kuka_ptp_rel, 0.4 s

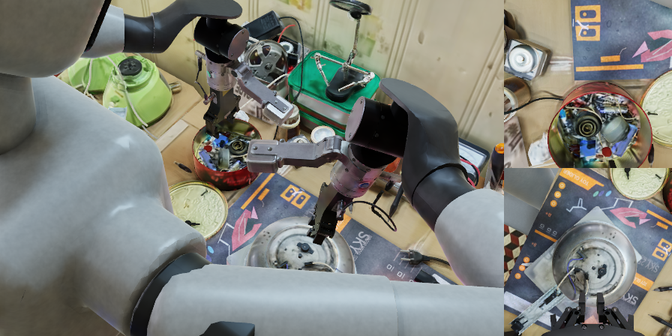R joints 86 57 -104 -111 16 22 65, 319 -155 230, -12 22 -97, 89 46 0, 14. L joints -59 25 80 -65 17 40 -72, 480 172 102, 3 6 -100, -100 0 -3, 45. Camera -109 -360 996, 48 37 -80, 61 -79 0

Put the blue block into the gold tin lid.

R: GRIP(13.7)
L: PTP_REL {A1 0.72, A2 -4.15, A3 4.44, A4 9.51, A5 -5.40, A6 -4.53, A7 7.19}
L: GRIP(43.6)
